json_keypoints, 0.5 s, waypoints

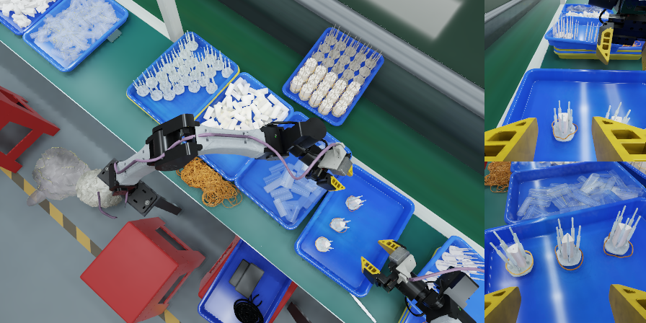R 290 -288 123, 19 88 -43, 98 -22 -1, 62. L 388 -110 174, 8 -97 -25, -100 -9 2, 39. Camera 92 3 947, 21 16 -96, 62 -78 0
{"right": {"points": [266.9, -394.1, 174.1, 249.8, -279.4, 122.9, 329.9, -297.0, 122.2]}, "left": {"points": [378.4, 5.8, 203.9, 358.9, -112.6, 174.6, 417.5, -107.4, 173.4]}}

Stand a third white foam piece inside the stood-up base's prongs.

{"right": {"points": [266.8, -394.2, 173.9, 249.5, -279.3, 122.8, 330.0, -297.1, 122.0]}, "left": {"points": [378.3, 5.0, 204.2, 357.8, -113.4, 174.6, 417.6, -108.2, 173.3]}}
